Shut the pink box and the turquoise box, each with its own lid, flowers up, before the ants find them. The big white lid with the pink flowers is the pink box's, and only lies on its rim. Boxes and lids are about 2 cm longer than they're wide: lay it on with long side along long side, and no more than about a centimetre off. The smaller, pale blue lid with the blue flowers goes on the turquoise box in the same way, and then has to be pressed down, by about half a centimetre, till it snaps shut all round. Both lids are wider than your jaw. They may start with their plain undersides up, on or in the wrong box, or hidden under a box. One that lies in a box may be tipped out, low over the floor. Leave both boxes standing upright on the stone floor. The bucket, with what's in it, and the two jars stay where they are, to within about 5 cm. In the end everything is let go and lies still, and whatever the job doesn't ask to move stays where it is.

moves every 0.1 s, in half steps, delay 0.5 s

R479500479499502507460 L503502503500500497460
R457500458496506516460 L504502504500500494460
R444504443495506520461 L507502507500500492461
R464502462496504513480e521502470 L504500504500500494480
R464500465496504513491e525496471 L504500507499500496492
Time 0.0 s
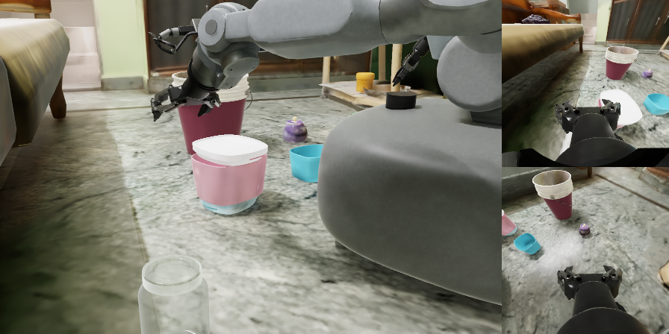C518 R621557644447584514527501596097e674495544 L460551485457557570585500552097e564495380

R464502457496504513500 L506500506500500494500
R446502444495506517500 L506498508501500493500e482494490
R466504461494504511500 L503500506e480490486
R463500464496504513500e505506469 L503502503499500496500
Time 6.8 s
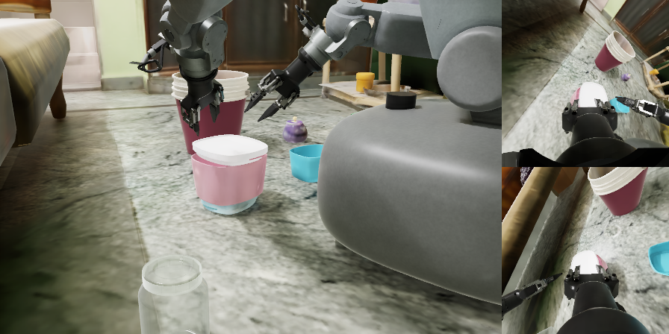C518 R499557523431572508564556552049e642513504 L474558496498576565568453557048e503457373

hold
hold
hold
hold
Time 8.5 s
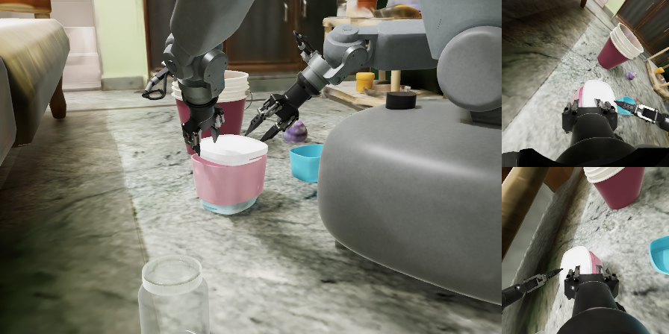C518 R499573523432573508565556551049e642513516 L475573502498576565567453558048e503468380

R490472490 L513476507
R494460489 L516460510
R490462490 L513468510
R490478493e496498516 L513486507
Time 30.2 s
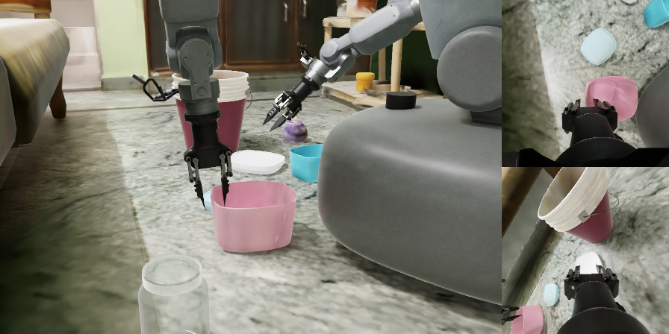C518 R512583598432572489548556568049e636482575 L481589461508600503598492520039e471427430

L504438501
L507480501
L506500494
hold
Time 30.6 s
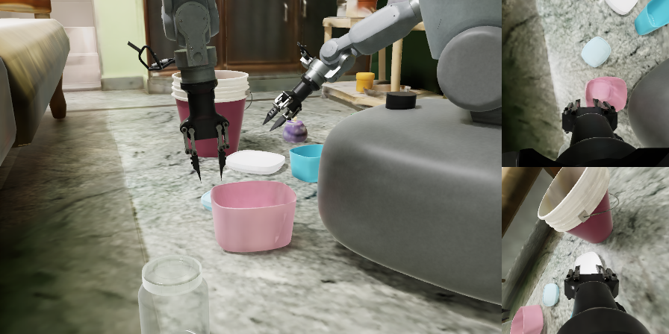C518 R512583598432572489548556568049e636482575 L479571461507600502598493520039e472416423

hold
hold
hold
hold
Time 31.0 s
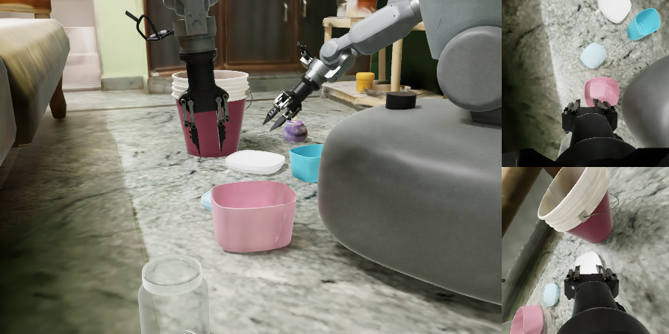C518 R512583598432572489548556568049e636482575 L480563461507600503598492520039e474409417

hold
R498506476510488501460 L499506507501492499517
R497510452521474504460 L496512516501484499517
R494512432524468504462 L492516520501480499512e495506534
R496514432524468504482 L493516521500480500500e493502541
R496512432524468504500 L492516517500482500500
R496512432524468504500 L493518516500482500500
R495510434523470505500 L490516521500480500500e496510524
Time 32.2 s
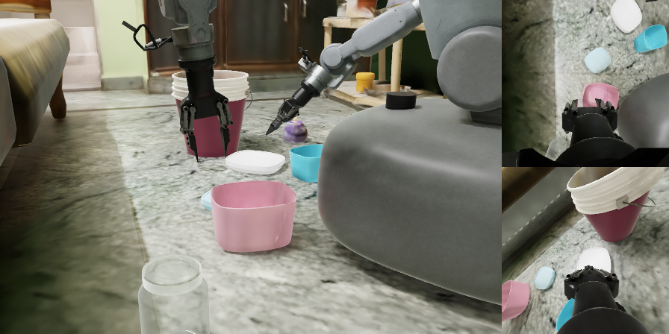C518 R510586582432572487522536591000e636482575 L480567466509599505591490539055e473411423

R492510431524468507500 L493516521503482500500
R494512429524468504500 L493518518500482500500e497514517
R489510431524468504500 L493516518500480500500e499514518
R489508428523468505500e486512489 L492516523500480500500
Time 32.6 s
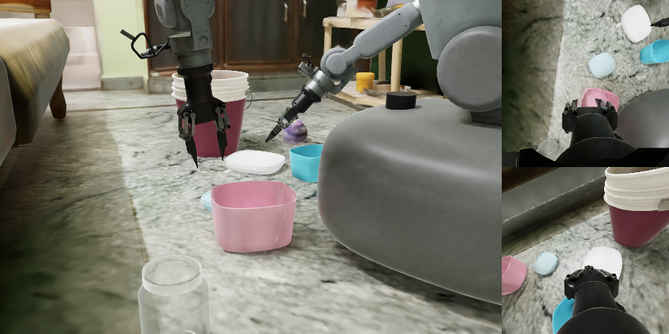C518 R509588571433573486500520598000e635482576 L479570470509599507584488552055e472414426

R492510428523468505500e487514487 L492516520500480500500
R494510429523470505500 L493516521501482499500
R491510429523470505500 L493516521501482499500
R494504452511480503500 L494510514501488501500
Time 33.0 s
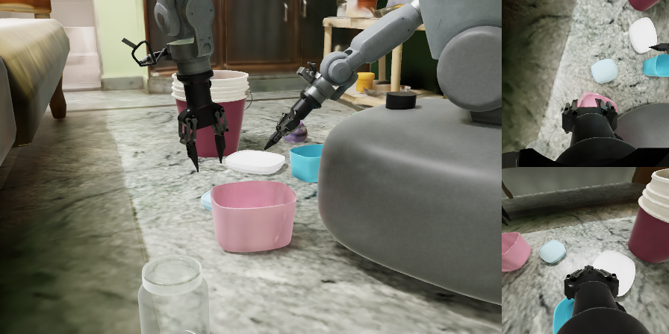C518 R508591559433573485478501598000e632482575 L478573474509599509576487564055e472417428

R494504458511482503500 L494508511501490501500
R494506463516480504500 L499510513500488500500
R497506452514480503500 L496510513500488500500
R497502469507488501500 L496506510500494500500
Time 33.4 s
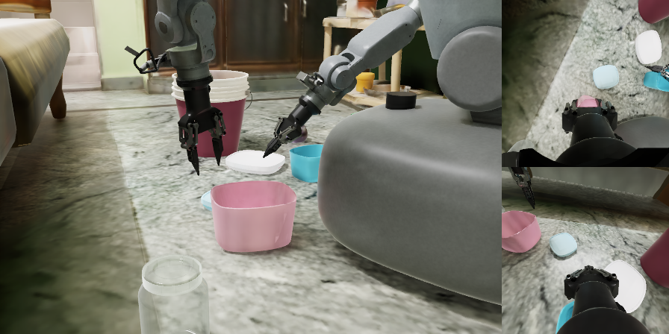C518 R507593547434574483458483589000e629484574 L477576477509599511566486574055e471420430

R496500476507490501500 L496506507500494500500
R497502477509490503500 L497506509500494500500
R497502475507490501500e496508493 L497506509500494500500
R498502476504492501500 L496504507e501512490
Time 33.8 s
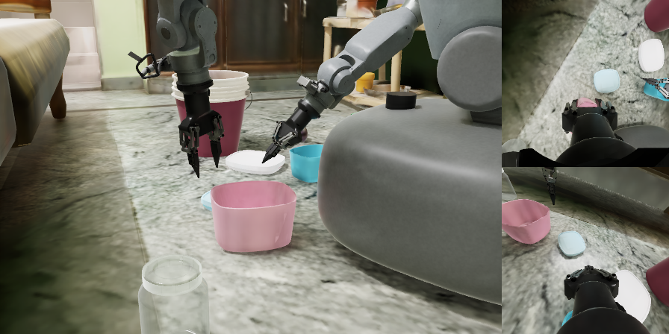C518 R506595540435574482448474581000e626484573 L477578480508599512560486578055e471422430

R497500477504494501500 L497504506500496500500e501512487
R497502477504492501500 L497504506500494500500
R498502476504490501500 L499504504500494500500
R498500484504492501500 L496504504
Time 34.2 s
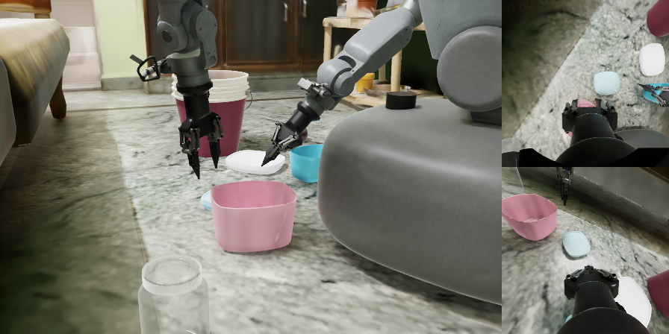C518 R506595536436575482443469576000e624484573 L476579481508599512557485581055e471424430

R499500493 L497502503
R497500494
R499498496
hold
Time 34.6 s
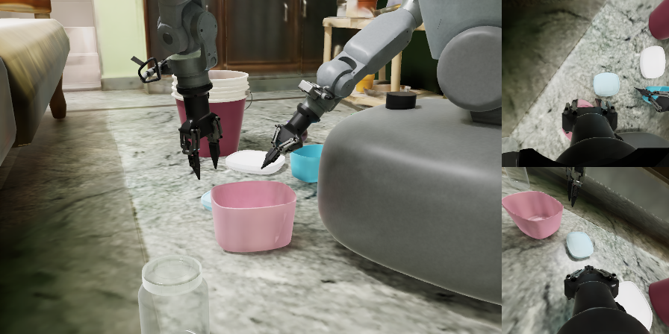C518 R506596533436575481440466572000e623485572 L476580482508599513555485582055e471425429

hold
hold
hold
hold
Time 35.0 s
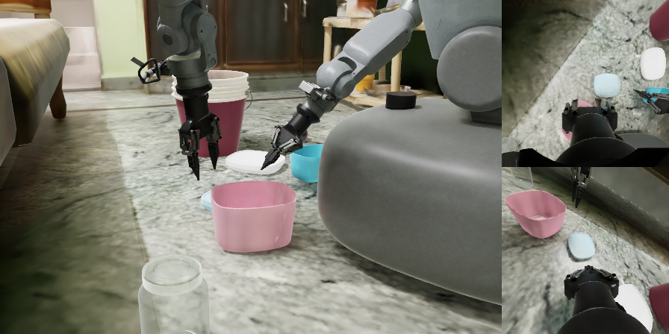C518 R506596532436575481439465571000e622485571 L476580482508599513554485583055e471426431

R484514496 L493528510
R469528492 L489556520
R466532486 L486560520
R474532486 L480560520e506562517
R479534490 L480564523501498501500e510568515
R483530492 L486554517
R490530493 L487546513
R496532496 L487548510
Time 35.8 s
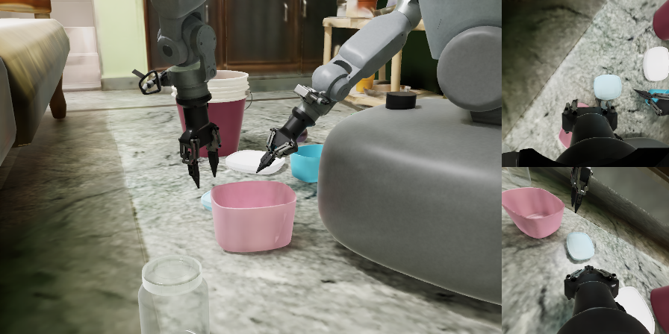C518 R501599531436574481439465571000e618487569 L475588485508599513554485583055e472433435

R503536497 L493548504
R503534497e495520473 L496542501e513546501
R496522487e497518475 L504524513e510532493
R486508478 L514508522503498497500
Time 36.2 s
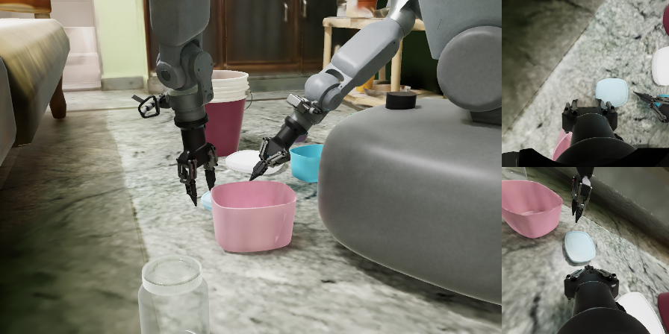C518 R497604530436574481439465571000e613490564 L472599489507599513554485583055e474443439

R483498478 L513498527510500493500
R490500482 L513498521515500490500
R499502493 L506490508522500486500
R499500493 L504480507531498480500
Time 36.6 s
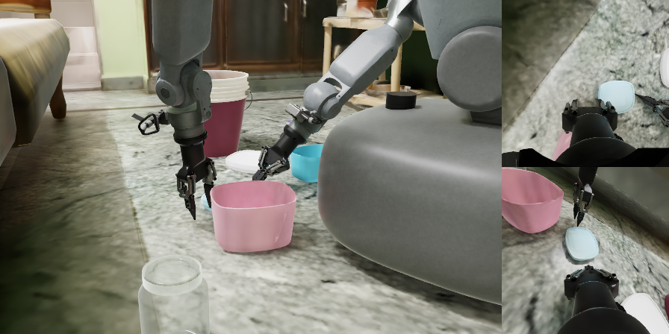C518 R498611529436575481438465570000e611492560 L473607490507599513554485583055e476451442

R498498490 L501470507532498478500
R498498490 L501464504532500478500
R498498490 L504454513532500478500
R498498490 L510450518532498478500
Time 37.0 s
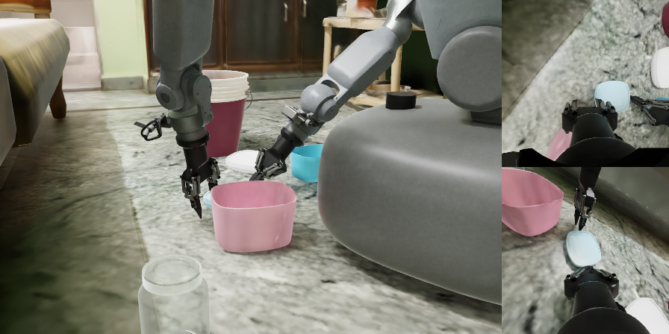C518 R495611527436575482438465571000e610494558 L476606495515596524552472580055e476453439

R497498494 L516452527534498477500
R497498494 L522458532534500477500
R496498496 L523470534532500478500
R497498497 L524476538532500478500
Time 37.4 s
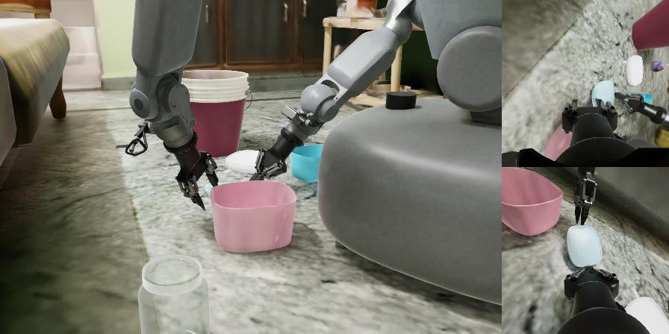C518 R496611527436575482438465571000e610494558 L477599497529584546545446571055e476455432

L524484532527502481500
L520488528524502484500
L509484517517500489500
R503502503 L500480503513500493500
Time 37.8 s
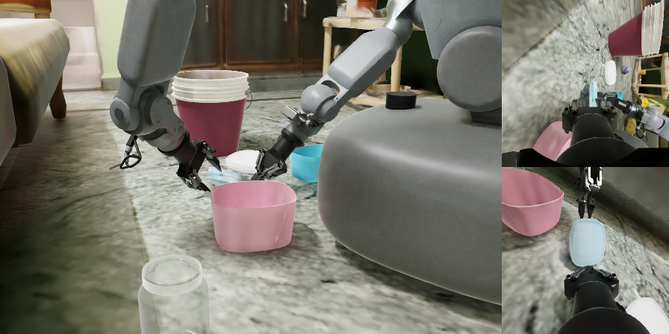C518 R496611527436575481438465571000e610494558 L481589503541564565534423554055e479461430

R504504507 L491480497508500497500
R504504507 L497488497506500497500
R503504506 L506496506489500506500
R503504506 L510506513476500516500
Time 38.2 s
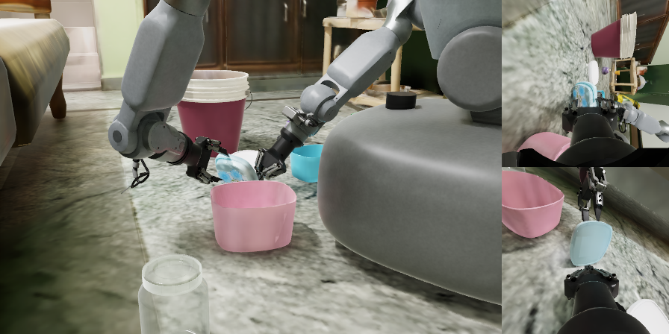C518 R495610525436574481438465571000e610494558 L486585510549546574523411539056e484471434

R503502506 L516488521485500510500
L528494514485502507500
L520506505479502510500
Re507506496 L509500511480500512500
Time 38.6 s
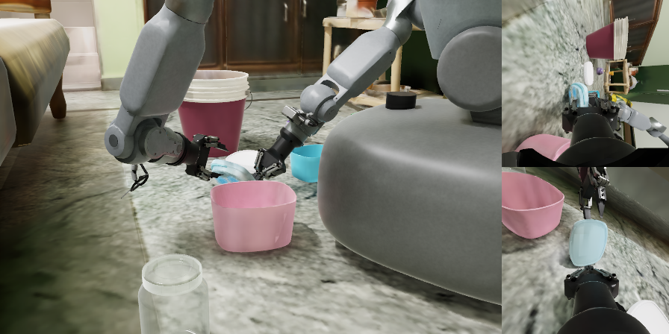C518 R495610525436574481438465571000e610494558 L485585509548547574525412540056e484470434

Re507506496 L513498507489500506500
L513500504486502509500
L507510501478500514500
L510500510482500513500
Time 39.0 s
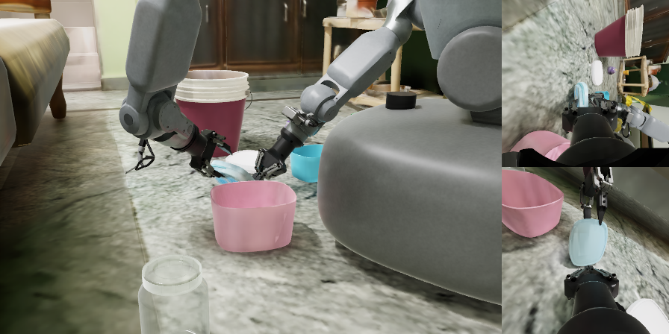C518 R495610526436575481438465571000e610494558 L486585512542562566533421552056e478459431

L514496506492502503500
L508498497
hold
hold
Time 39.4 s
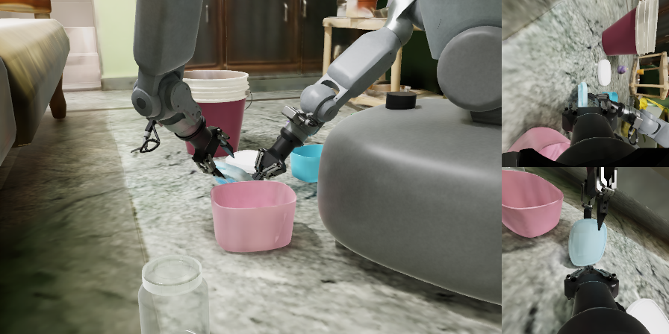C518 R495610526436575481438465571000e610494558 L486587513536574558539432562056e476453431

hold
hold
hold
R506490508 L500498500500500500460
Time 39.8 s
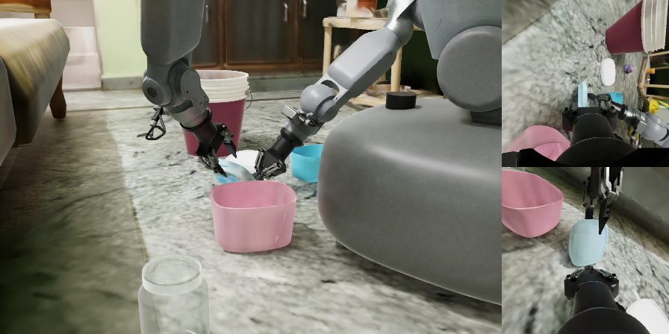C518 R495610526436575481438465571000e611494558 L488586514535576554541435565056e475450432

R513478518 L500500500500500500460
R523462534 L500500500500500500460
R529452545503500500500 L500500500500500500473
R522466529 L501498501500500500476
R527472527504500499500 L497470494500500500477
R537470528507498496500 L491442489500500500477
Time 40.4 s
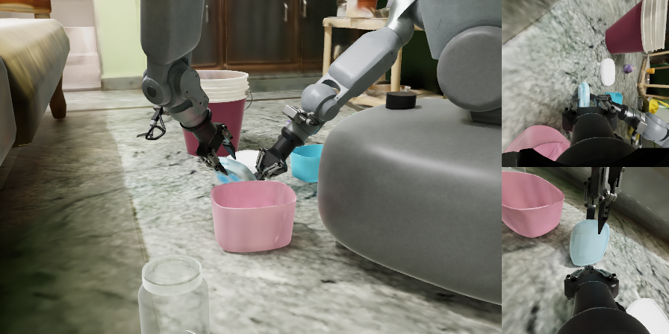C518 R497609527436575481438466571000e613493560 L488586514535576554541435564027e475450432

R533472529506498497500 L489448489
R534474531506498497500e540484522 L520458508503504497490
R544474529508498494500e545482522 L541458526506508494490
R536476527507500496500 L534464528506506494490
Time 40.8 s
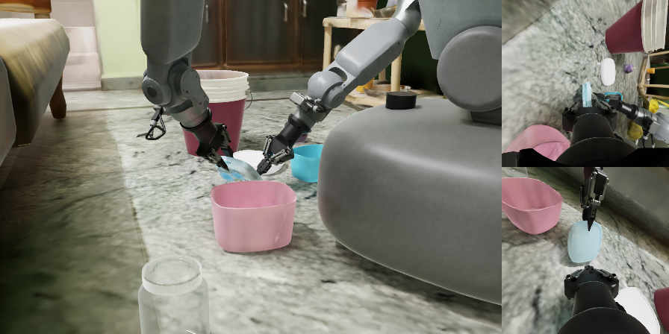C518 R502602533437576482438465570000e620489567 L488584513535576554541435564024e474448431

R531474525506500497500 L534472534507506493490
R534470528507498496500 L544474541508508491490
R537474528507498496500 L544476543508508494490
R541472529508498497500 L524490521523534522490
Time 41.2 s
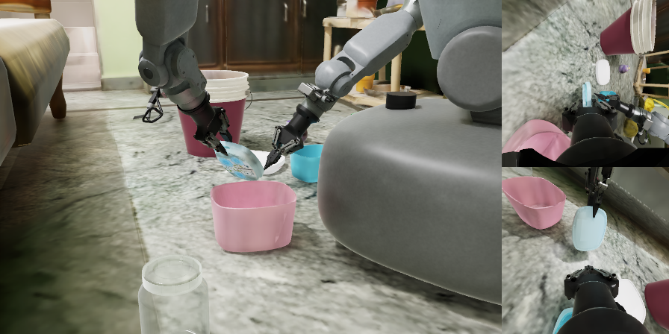C518 R510597540440579486436463567000e626485572 L490574515538575555541433562024e473443427

R551470533510498496500 L509498506540560548490
R536478527507498496500 L503500500527542532490
R536476527507498496500 L499500499527542535490
R546470531508498494500 L494502500540560551490
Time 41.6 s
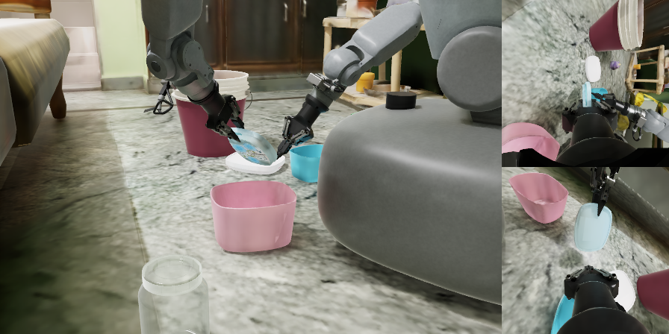C518 R517592545442581489434462565000e633481576 L497569522543570557540428557024e473442429

R536478527507498496500 L500500500527542535490
R536478527507498496500 L500500500527542535490e500500500
R546470531508498494500e541474509 L499500499540560551490e500500497
R534476528506500497500e535480507 L499500501529540534490
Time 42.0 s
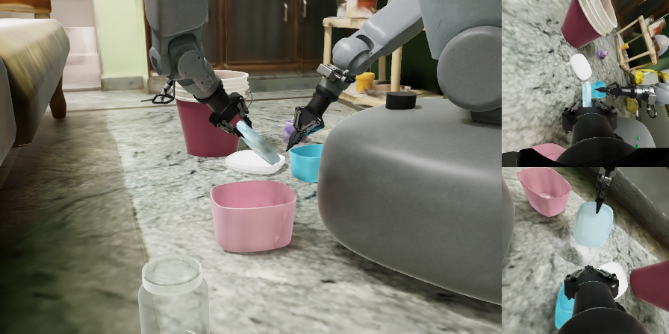C518 R525587550445583493432461562000e639475580 L498569522544569558575436519024e473441432

R534476528506500497500 L500502500527540535490
R544470529508498494500 L497502500540560551490
R534476528507498496500 L501498501529542534490
R524484518504500499500 L499500501529542536490e500500500
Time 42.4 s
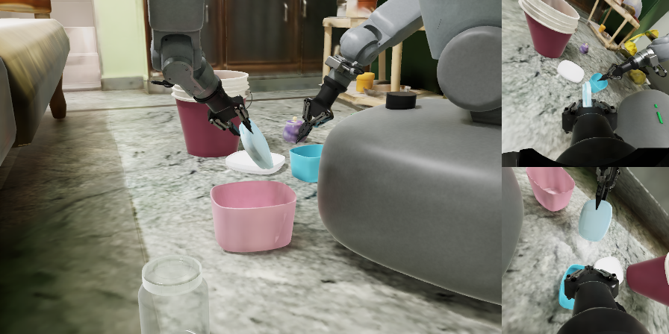C518 R533582556449586497430460559000e645470583 L498569522545568558589465471024e473440434

R526486514504498499500 L497500500540562553490
R530482521506498497500 L501496504547570558490
R530480524507500496500 L501498501549572559490e501506490
R529480522507500496500 L504498501547572558490e501512482
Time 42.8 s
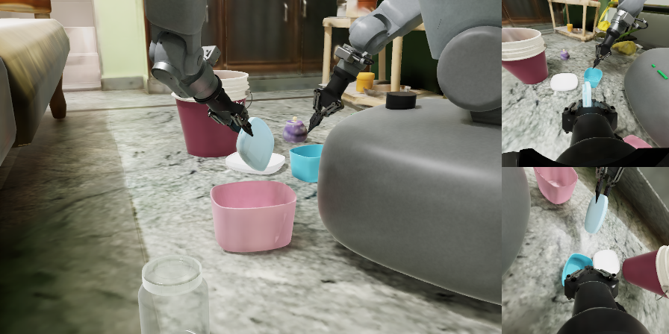C518 R540578562451587501429459557000e652465584 L498569522546567558580497440024e472439435

R528480520506498497500 L501496501552574559490
R530482521506498497500 L501494504553576560490
R530482521506498497500 L501496501553578563490
R526484517 L520478514537552534490
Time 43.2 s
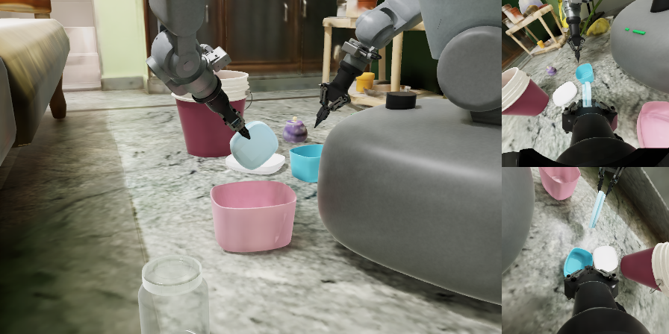C518 R546575565453588504427459555000e656460585 L497570522546568557534545418024e472439435

R523486517503500497500 L540456531520524500490e500500500
R521488515504500496500 L546446539514514489490e500502503
R510492510e513498496 L527466524508506491490
R510492507e514500494 L533488527507506493490
